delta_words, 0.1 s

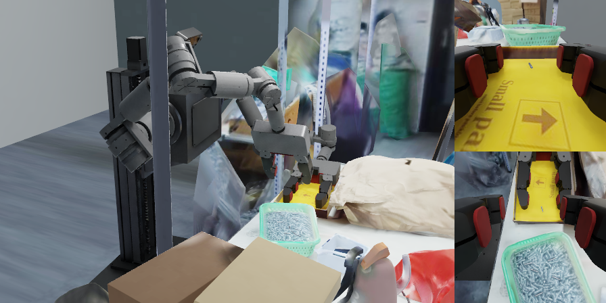R 222 732 1759, 22 79 57, 93 0 -37, 106. L 281 852 1809, -37 14 -92, -92 6 38, 106. Base. Head 0 30. Camera 884, 0 34 94, 100 0 0

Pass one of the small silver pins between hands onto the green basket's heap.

R right 0 close 1 L left 1 down 1 near 1 tipaway 0 open 1 B500500500
